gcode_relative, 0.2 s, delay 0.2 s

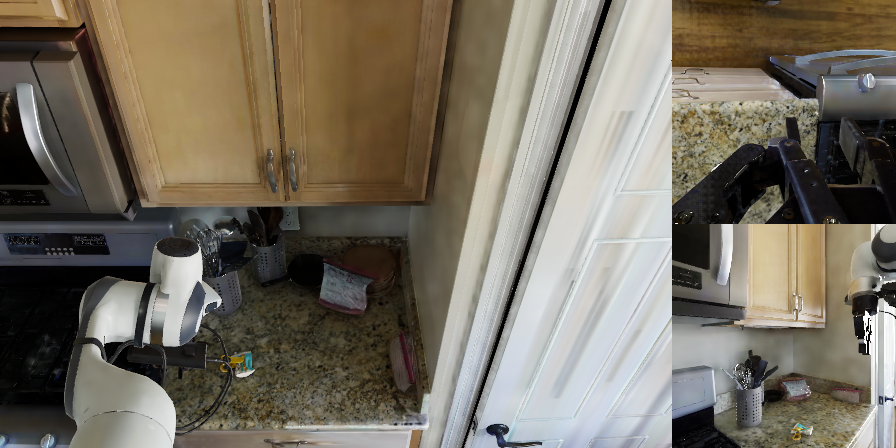R 347 116 385, -7 23 -97, -6 97 23, 36. Camera -247 -249 1290, 77 3 -64, 4 -100 0

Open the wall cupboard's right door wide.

G91 G1 X38.1 Y-26.3 Z29.1 A-1.0 B-7.7 C-1.1 S35.6
